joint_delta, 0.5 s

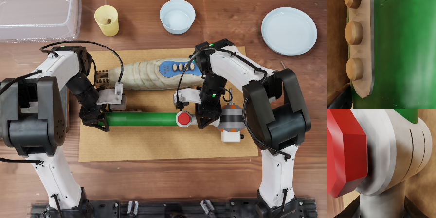R joints 23 123 83 -73 -20 -68, 257 -87 43, -47 19 -86, 87 -3 -49, 31. L joints -2 121 75 -71 20 92, 266 194 40, -42 -36 -83, -90 4 44, 61. Camera 14 20 917, 31 0 -95, -2 -100 -1

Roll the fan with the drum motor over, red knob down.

R539306344696619512469 L506274244776527455459
